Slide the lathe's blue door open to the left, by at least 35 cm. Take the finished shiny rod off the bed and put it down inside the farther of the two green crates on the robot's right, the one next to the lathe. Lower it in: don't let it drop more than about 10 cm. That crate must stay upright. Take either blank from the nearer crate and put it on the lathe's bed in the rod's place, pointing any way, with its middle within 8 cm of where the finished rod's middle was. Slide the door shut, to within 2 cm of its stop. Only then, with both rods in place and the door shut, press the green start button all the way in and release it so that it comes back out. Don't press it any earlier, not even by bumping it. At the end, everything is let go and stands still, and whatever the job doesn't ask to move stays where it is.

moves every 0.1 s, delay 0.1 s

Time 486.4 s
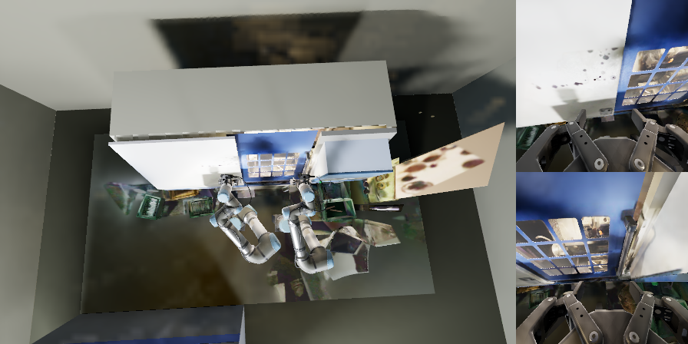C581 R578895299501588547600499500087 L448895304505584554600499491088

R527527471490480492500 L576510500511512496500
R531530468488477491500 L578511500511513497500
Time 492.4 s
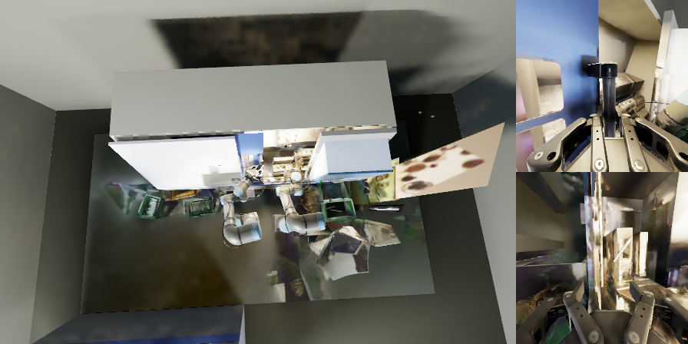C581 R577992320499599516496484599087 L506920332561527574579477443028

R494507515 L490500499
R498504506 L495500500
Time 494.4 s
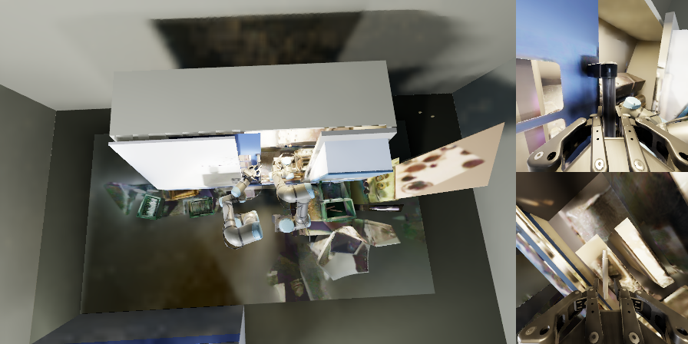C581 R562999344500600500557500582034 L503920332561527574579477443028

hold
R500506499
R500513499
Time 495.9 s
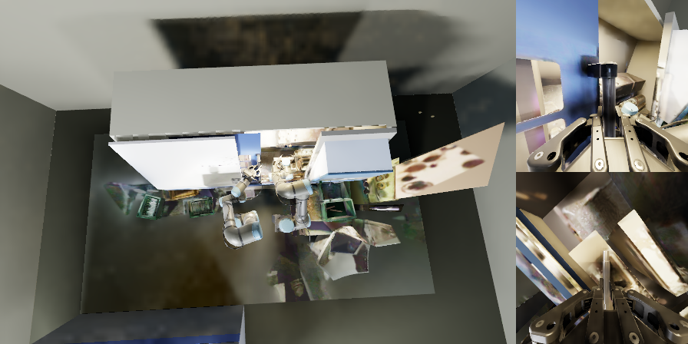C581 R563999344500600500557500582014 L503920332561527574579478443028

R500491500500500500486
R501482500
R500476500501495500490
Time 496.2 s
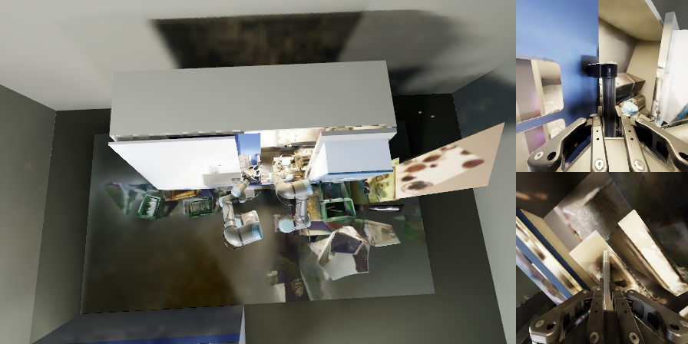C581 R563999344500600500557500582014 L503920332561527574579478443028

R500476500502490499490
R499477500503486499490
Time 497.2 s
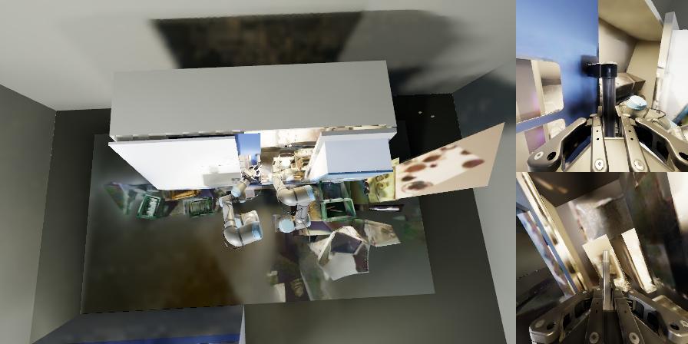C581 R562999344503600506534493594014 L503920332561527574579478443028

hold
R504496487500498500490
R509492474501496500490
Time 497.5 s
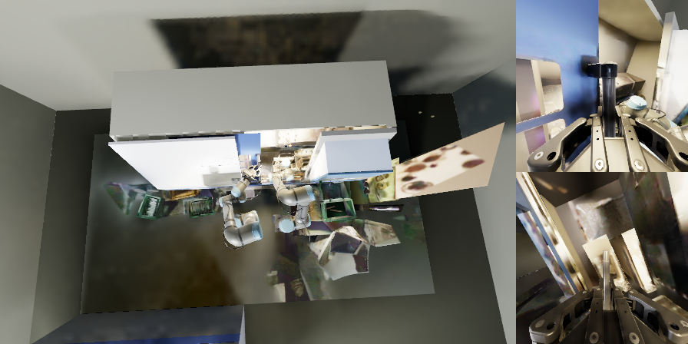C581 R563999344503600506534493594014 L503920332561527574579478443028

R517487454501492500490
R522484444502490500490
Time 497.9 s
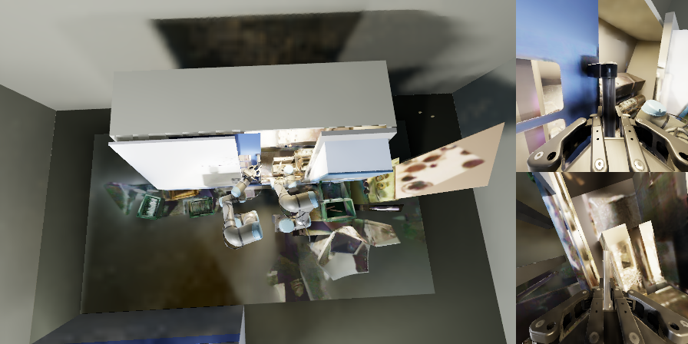C581 R569999327502600508524492597014 L503920332561527574579478443028

R525482434502489500490
R525482434502489500490
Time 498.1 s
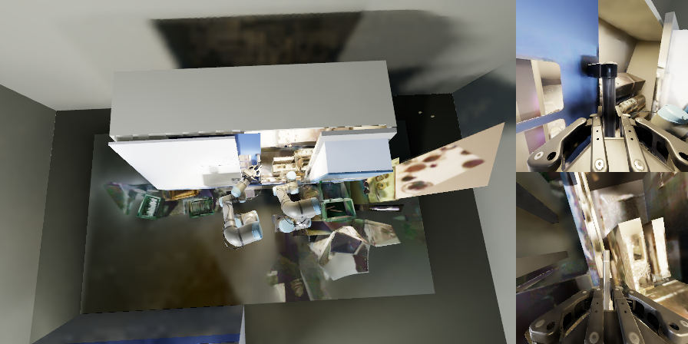C581 R573999314501600510517490598014 L503920332561527574579478443028

R529482436503489500490
R534483438504490500490
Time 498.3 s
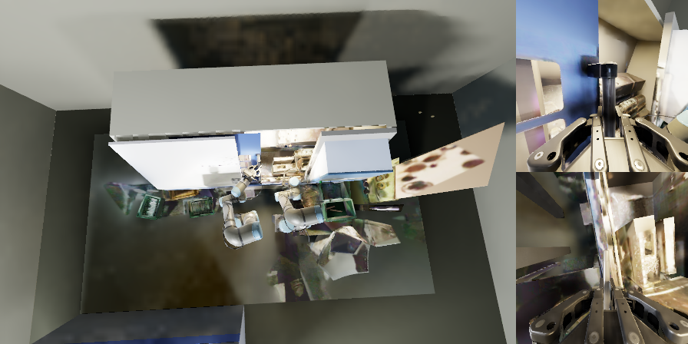C581 R578999302501599511510489599014 L503920332561527574579478443028

R544485445505491499490
R551486450505492499490
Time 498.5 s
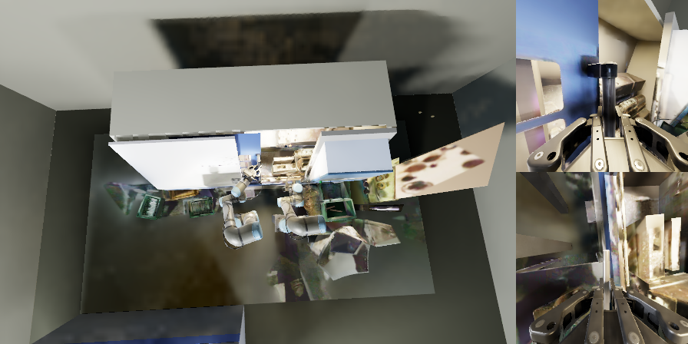C581 R584999291500599514504486599014 L503920332561527574579478443028

R560489461506494500490
R565490468507495500490
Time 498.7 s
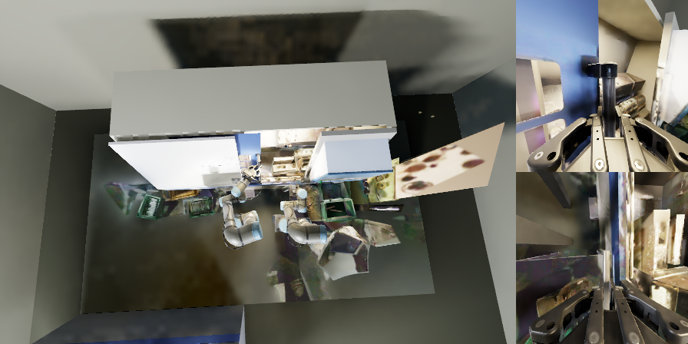C581 R594999282500599517499483599014 L503920332561527574579478443028

R570493480508497500490
R572494488509498500490
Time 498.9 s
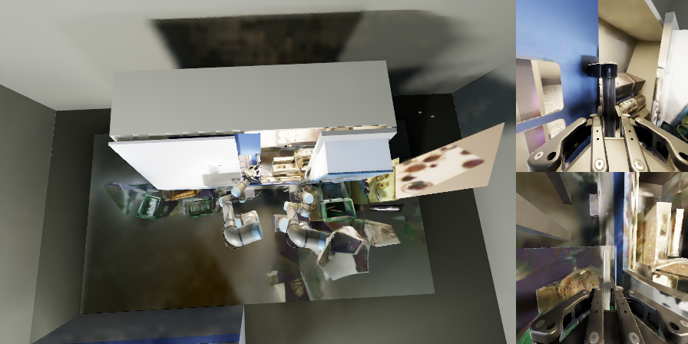C581 R606999277499598522496478598014 L503920332561527574579478443028

R573497495509500501490
R574498497509500501490
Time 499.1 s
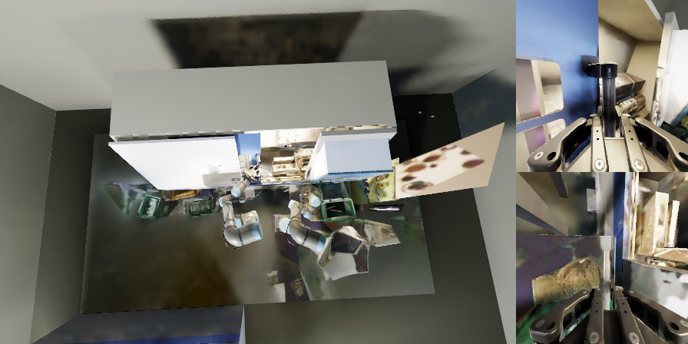C581 R619998275499596527495473596014 L503920332561527574579478443028

R574498502508500500490
R574498505508500500490
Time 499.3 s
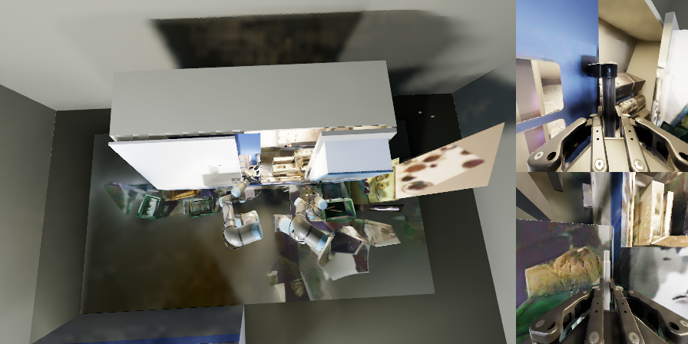C581 R633997274498594533496467594014 L503920332561527574579478443028

R573499509508500500490
R573500511508500501490
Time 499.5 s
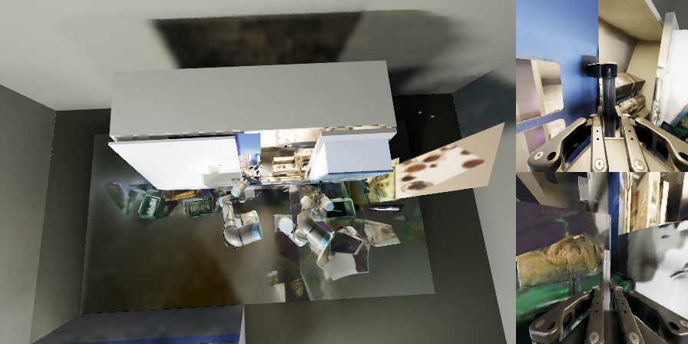C581 R647997276499593538495462593014 L503920332561527574579478443028

R572500516507500501490
R571501518507500501490
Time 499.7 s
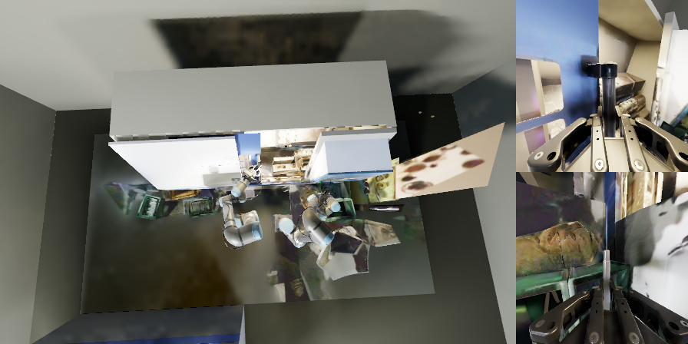C581 R660997278498591542496458590014 L503920332561527574579478443028

R570502522507500500490
R569503523507500500490
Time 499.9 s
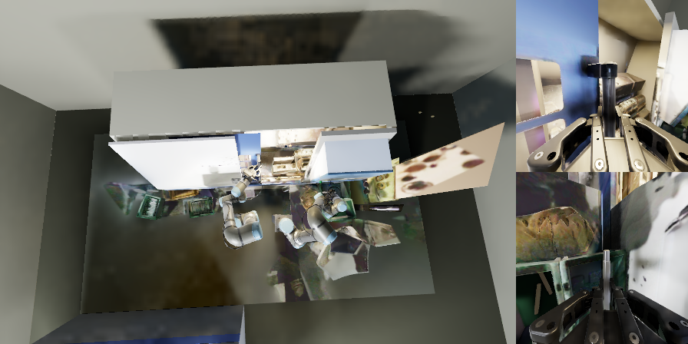C581 R673997282498589546496454588014 L503920332561527574579478443028

R562511524505500500490
R555520522504500501490
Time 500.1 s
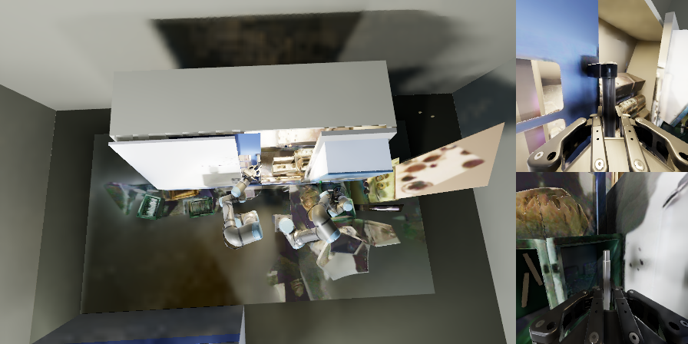C581 R686997286498586550496450586014 L503920332561527574579478443028

R538533517501500501490
R526539513
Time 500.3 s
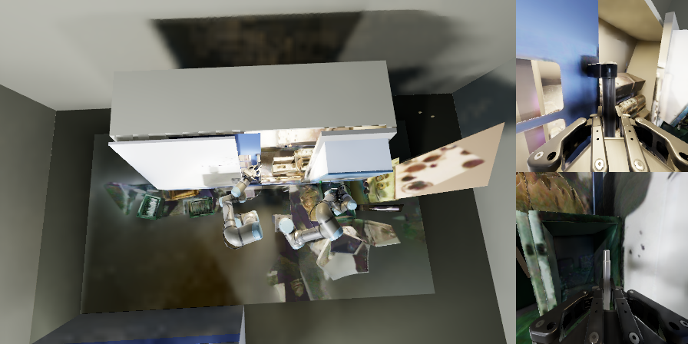C581 R696999290498585552496448585014 L503920332561527574579478443028

R511545509497500500490
R506547509496500500490
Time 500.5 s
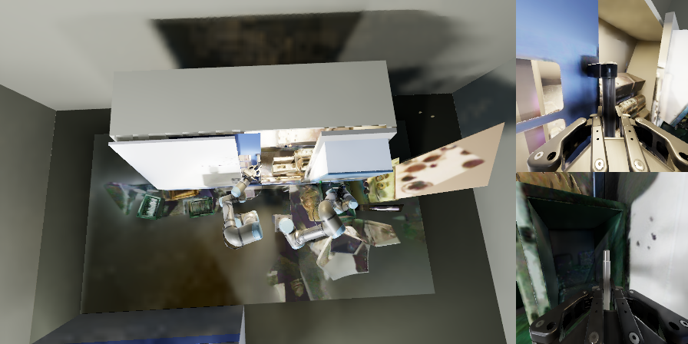C581 R700999292497586552496448586014 L503920332561527574579478443028

R501548507495500500490
R500548506496500500490
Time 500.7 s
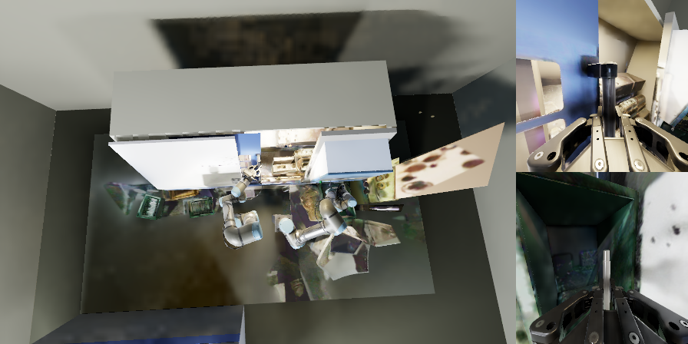C581 R700999294497587549496451587014 L503920332561527574579478443028

R499548506496500499490
R500548506496500499490
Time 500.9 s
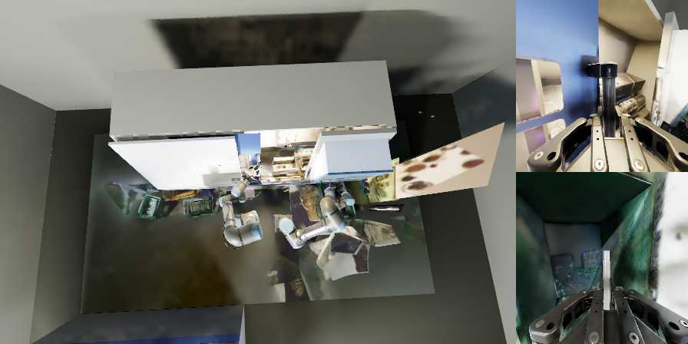C581 R700999295498588547496453588014 L503920332561527574579478443028

R500548507496500500490
R500548506496500500490
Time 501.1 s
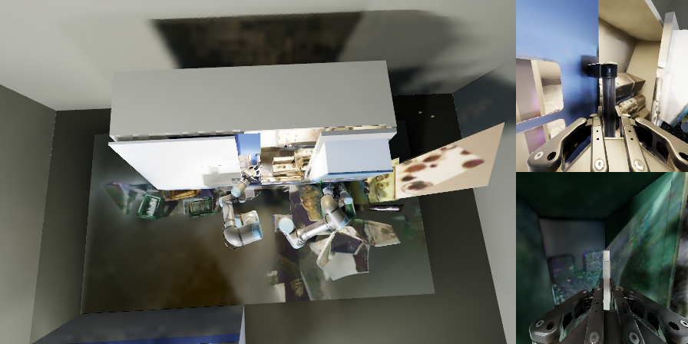C581 R700999296498590544496455589014 L503920332561527574579478443028

R499541505497500500490
R500534504497500500490
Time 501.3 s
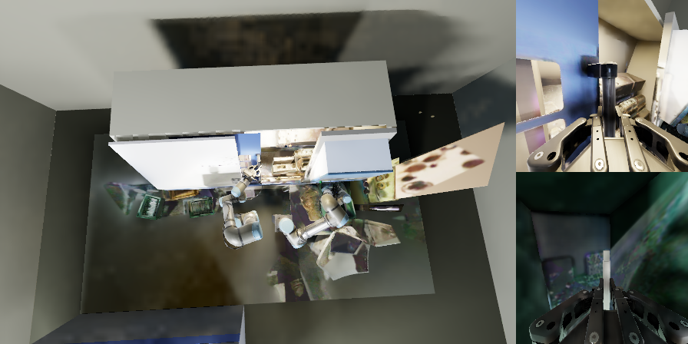C581 R700999297498591542496458590014 L503920332561527574579478443028

R500519502
R500509501
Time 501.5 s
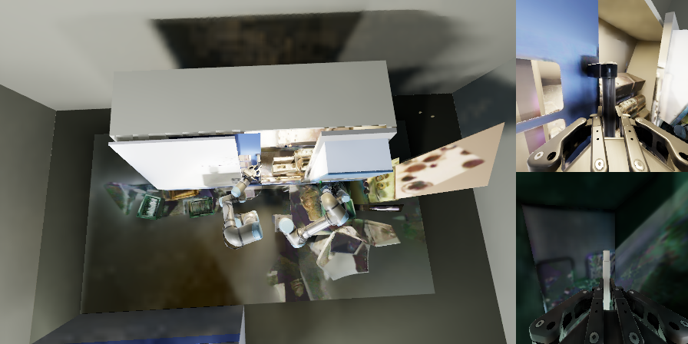C581 R700999298498591541496459591014 L503920332561527574579478443028

hold
hold
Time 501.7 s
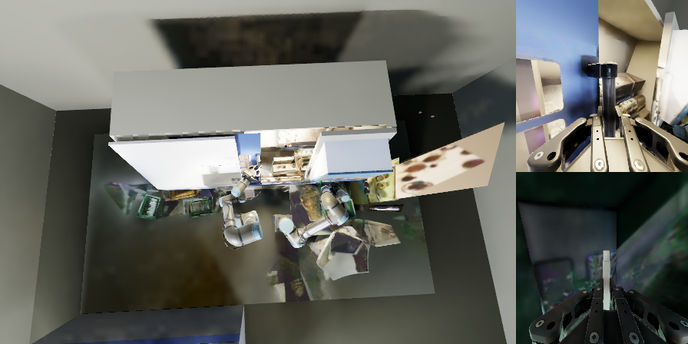C581 R700999298498591541496459591014 L503920332561527574579478443028

R499501500500500500520
R499500500500500500520
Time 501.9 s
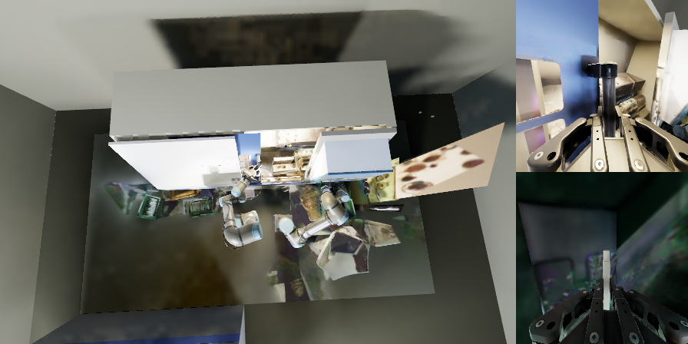C581 R700999298498591541496459591014 L503920332561527574579478443028

R500486498501500500520
R500472496502500500513
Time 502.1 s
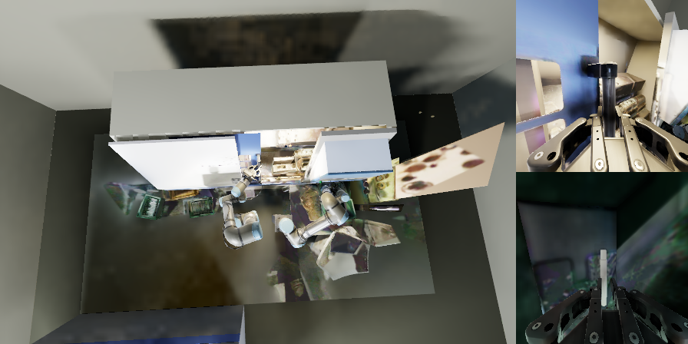C581 R700999298498591541496459591027 L503920332561527574579478443028

R501450494504500500500
R501438492505500500500
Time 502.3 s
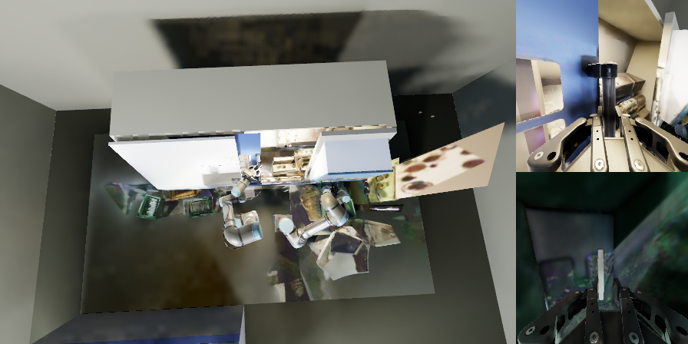C581 R700999297498591542496458591034 L503920332561527574579478443028

R501429491506500500500
R501427490506500500500
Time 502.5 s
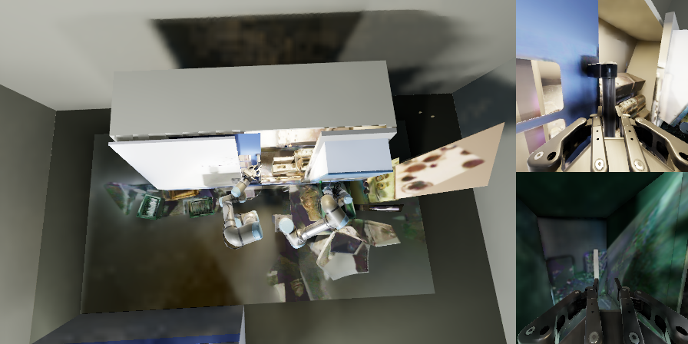C581 R700999296498589545496455589034 L503920332561527574579478443028

R502430482503501500500
R502433474
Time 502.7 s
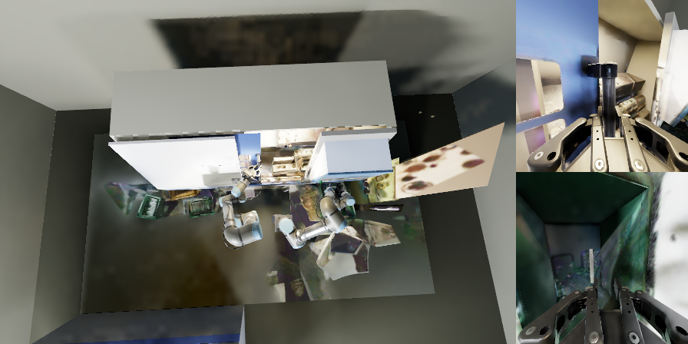C581 R700999294498588548496452588034 L503920332561527574579478443028

R504450455493503500500
R505464441488505501500
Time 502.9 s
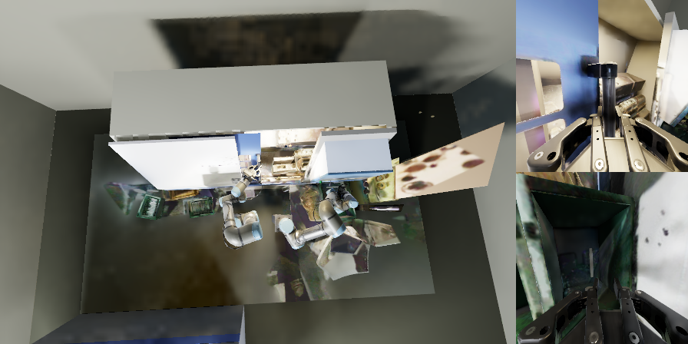C581 R701999288498588547497453588034 L503920332561527574579478443028

R507483429482507501500
R506492428480507501500
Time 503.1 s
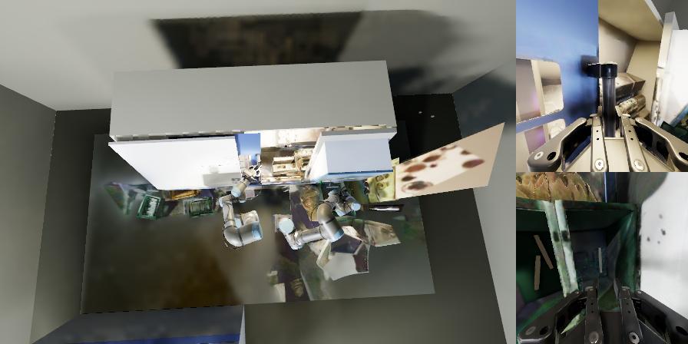C581 R702999277499592539501461592034 L503920332561527574579478443028

R506499427479507500500
R506500426479507500500
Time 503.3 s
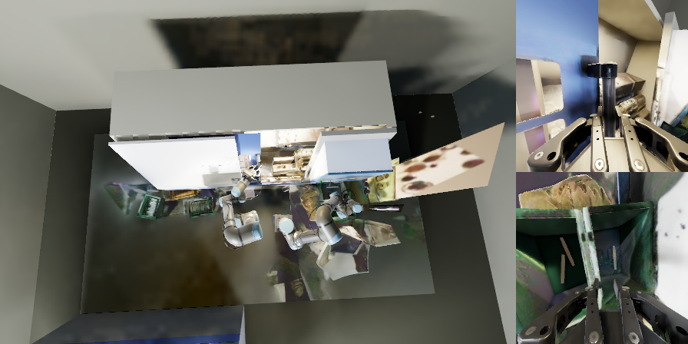C581 R703999263500596527505473596034 L503920332561527574579478443028

R506510435482506500500
R505520444484505501500
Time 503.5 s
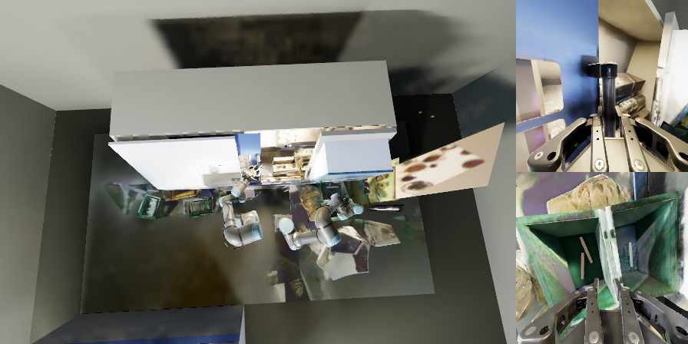C581 R704999250500599514510486599034 L503920332561527574579478443028

R503532464490503501500
R501539475493502501500
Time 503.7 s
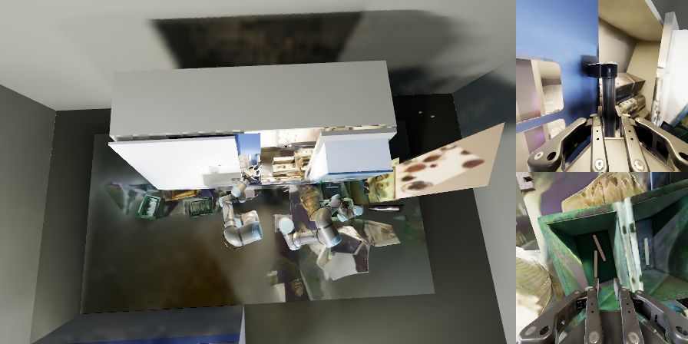C581 R704999241500600505512495599034 L503920332561527574579478443028

R501545489497501500500
R500546494
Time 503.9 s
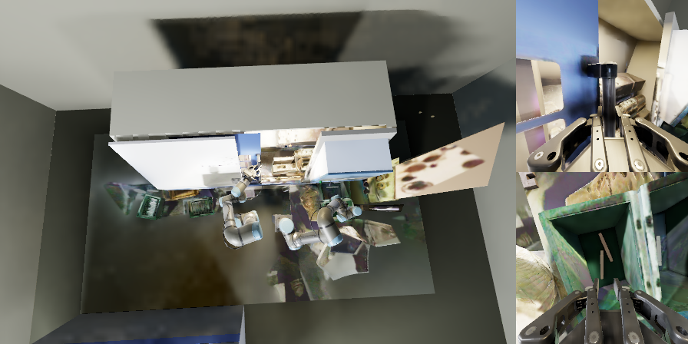C581 R705999237500600501514499599034 L503920332561527574579478443028

R500547498
R499546499
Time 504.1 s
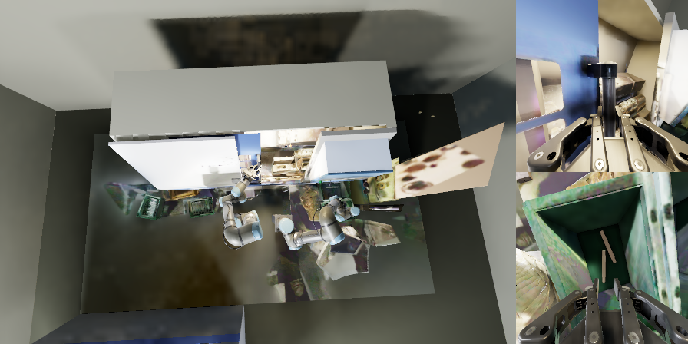C581 R705999236500600500514500599034 L503920332561527574579478443028

R500547499
R500546500
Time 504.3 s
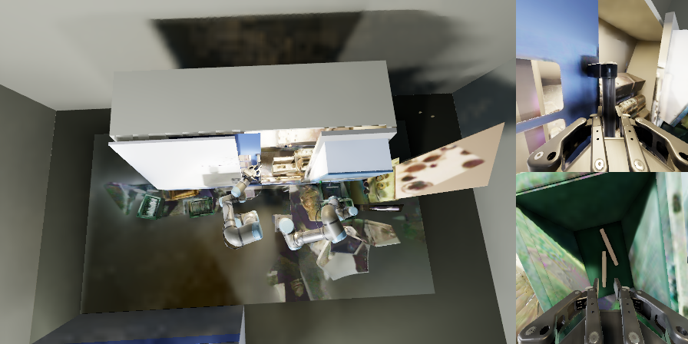C581 R705999236500600500514500599034 L503920332561527574579478443028

R501539500
R500532500
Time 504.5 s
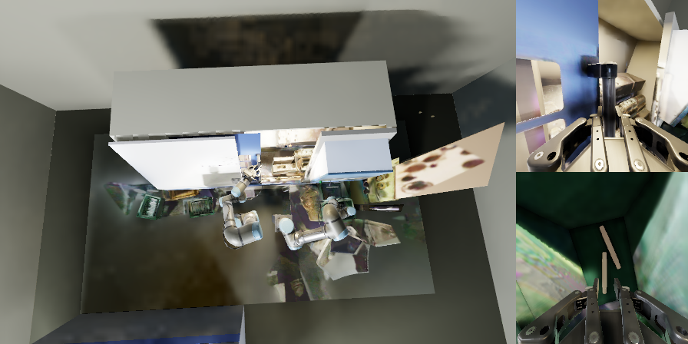C581 R704999236500600500514500599034 L503920332561527574579478443028

R501517500
R500507500
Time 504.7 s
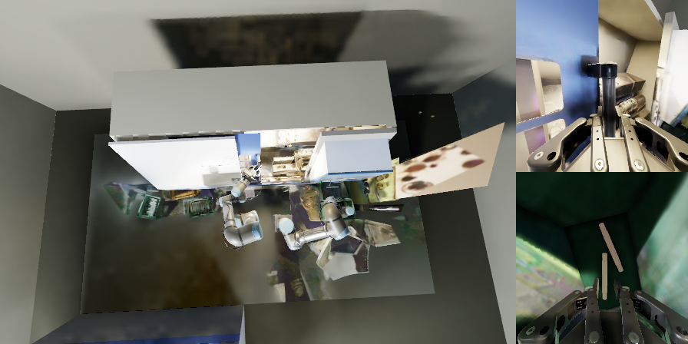C581 R704999236500600500514500599034 L503920332561527574579478443028

hold
hold
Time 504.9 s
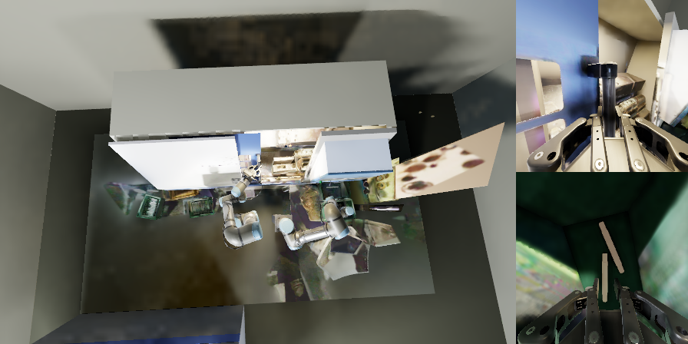C581 R704999236500600500514500599034 L503920332561527574579478443028

hold
R504506501
R506513501
R507520501
R504522500
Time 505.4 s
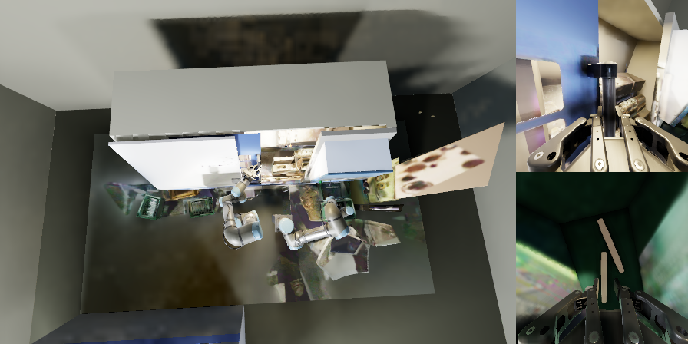C581 R706999236500600500514500599034 L503920332561527574579478443028

R502519500
R501516500
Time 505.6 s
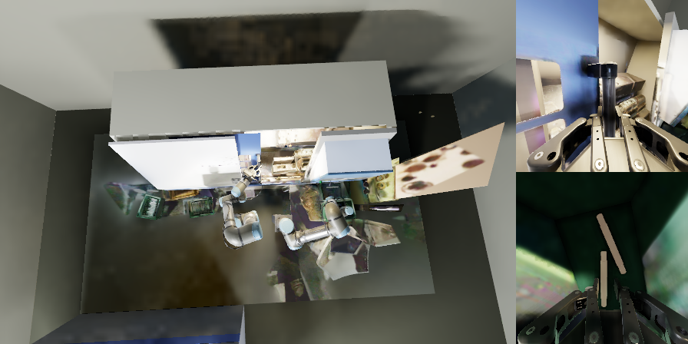C581 R706999236500600500514500599034 L503920332561527574579478443028

R500508500
R500504500
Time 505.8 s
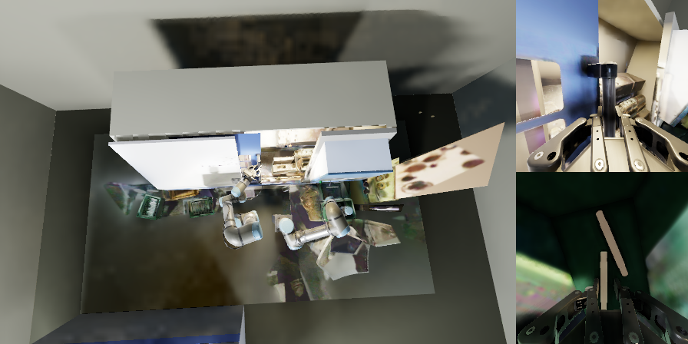C581 R706999236500600500514500599034 L503920332561527574579478443028

R500500500500501500466
R500500500500501500466
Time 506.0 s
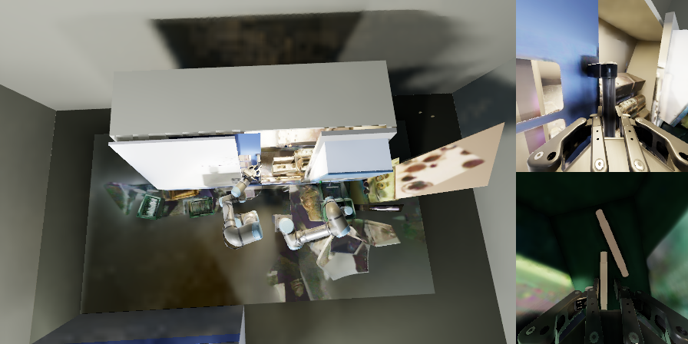C581 R706999236500600500514500599034 L503920332561527574579478443028

R499500500500500500466
R499500500500500500481
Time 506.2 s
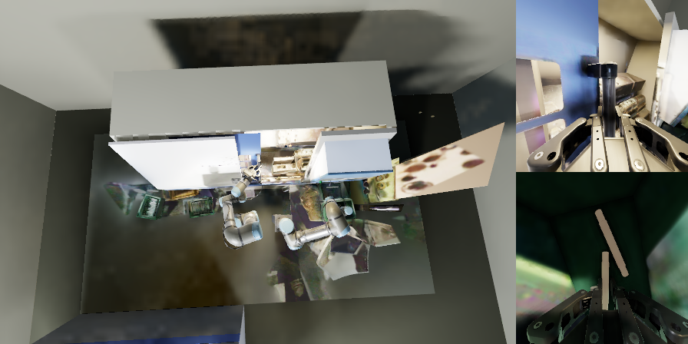C581 R706999236500600500515500599016 L503920332561527574579478443028

R499500500500500500486
R499500500500500500486
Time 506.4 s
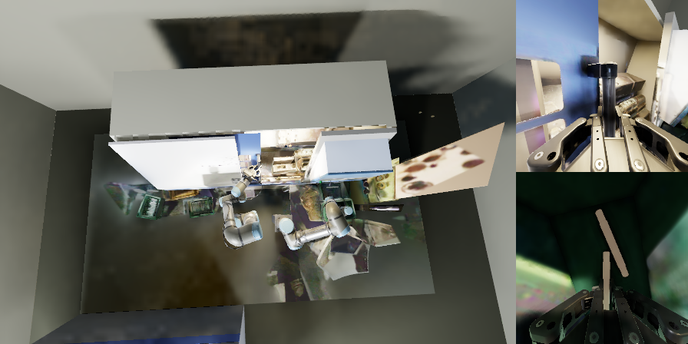C581 R706999236500600500514500599014 L503920332561527574579478443028

R499492500500500500486
R499483500
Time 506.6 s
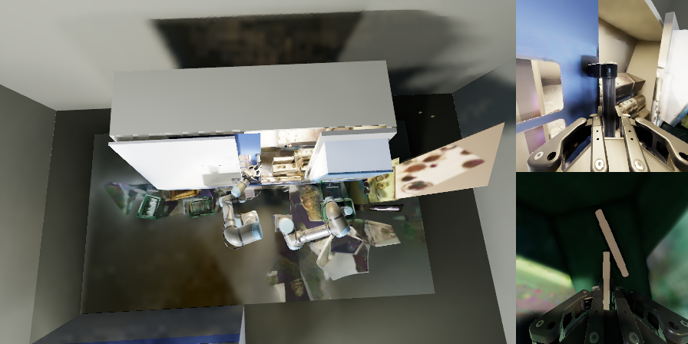C581 R706999236500600500514500599014 L503920332561527574579478443028

R500469500
R501462501
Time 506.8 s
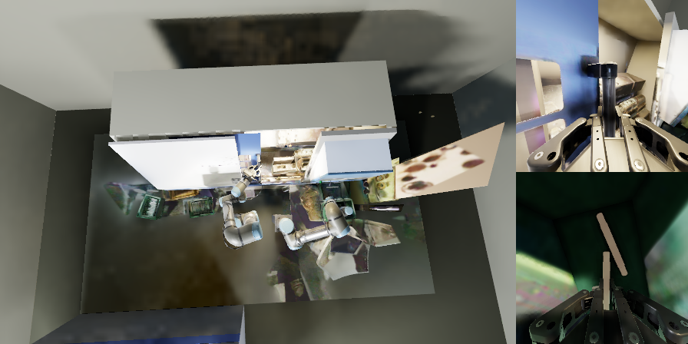C581 R706999236500600500514500599014 L503920332561527574579478443028

R502457501
R502457500
